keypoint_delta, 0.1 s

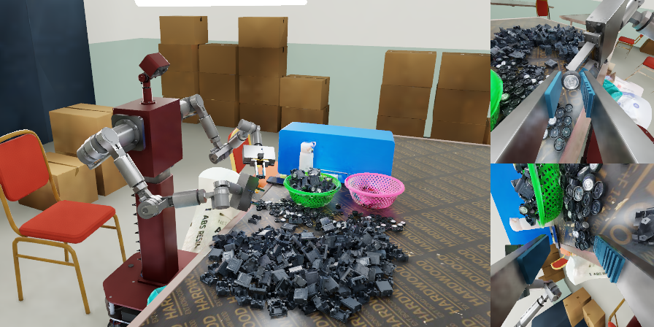R 56 769 1695, 49 49 72, -35 87 -35, 54. L 67 706 1787, 5 42 -91, -99 -11 -10, 23. Camera 863, 0 34 94, 100 0 0

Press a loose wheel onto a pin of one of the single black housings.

R502491497476528508507522464 L496469503532528514486510504
